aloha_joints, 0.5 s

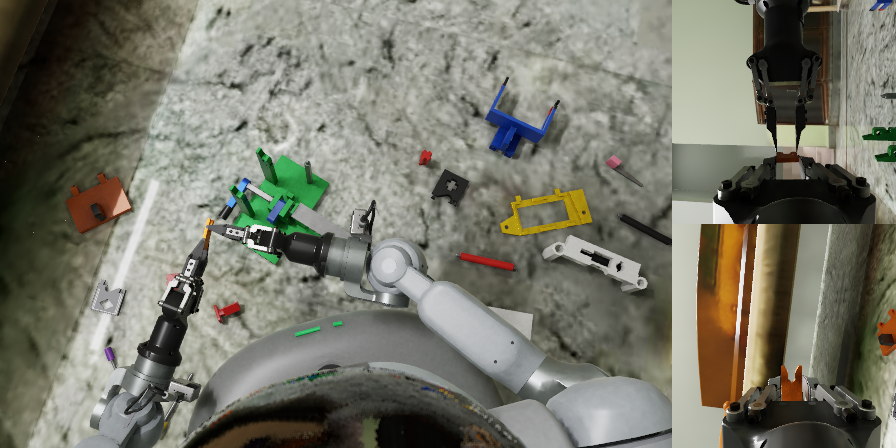R joints -63 69 -7 93 88 -27 -17, 373 139 324, 42 91 -4, 10 -9 -99, 23. L joints 87 -45 0 -92 64 1 -52, 351 164 319, 84 -53 14, 11 -9 -99, 23. Camera 115 -5 1261, 24 -5 -97, -20 -98 0
[1.518, -0.781, 0.005, -1.600, 1.111, 0.014, -0.902, 0.24, -1.104, 1.207, -0.120, 1.627, 1.528, -0.475, -0.294, 0.24]

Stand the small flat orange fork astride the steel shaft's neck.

[1.519, -0.781, 0.007, -1.601, 1.113, 0.016, -0.903, 0.00, -1.104, 1.207, -0.119, 1.627, 1.527, -0.475, -0.291, 0.38]
